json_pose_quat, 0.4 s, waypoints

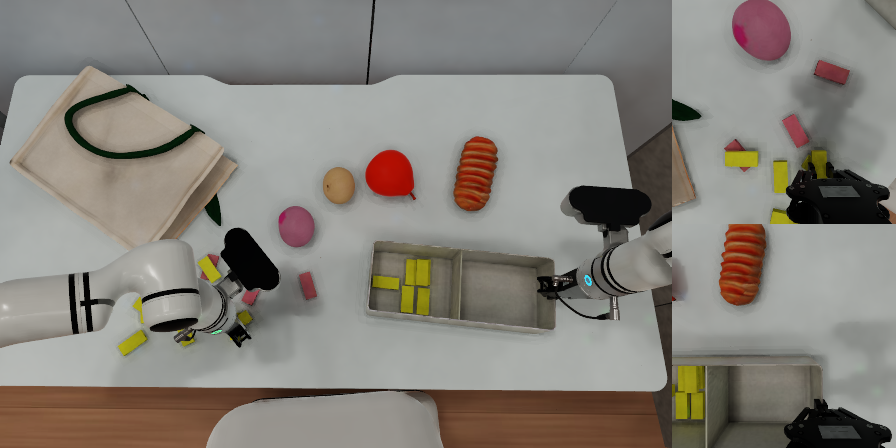R 267 -343 64, 0 0 -100, -12 -99 0, 2. L 231 171 21, 0 0 -100, -79 -61 0, 19. Camera 149 -6 841, 30 1 -96, -1 -100 -1
{"right": {"position": [0.267, -0.343, 0.064], "rotation": [0.001, 0.998, -0.060, -0.001], "gripper": 0.002}, "left": {"position": [0.231, 0.171, 0.021], "rotation": [0.001, -0.899, 0.439, 0.001], "gripper": 0.019}}

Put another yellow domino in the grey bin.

{"right": {"position": [0.267, -0.344, 0.064], "gripper": 0.000}, "left": {"position": [0.236, 0.156, 0.051], "rotation": [0.004, -0.890, 0.456, -0.002], "gripper": 0.000}}
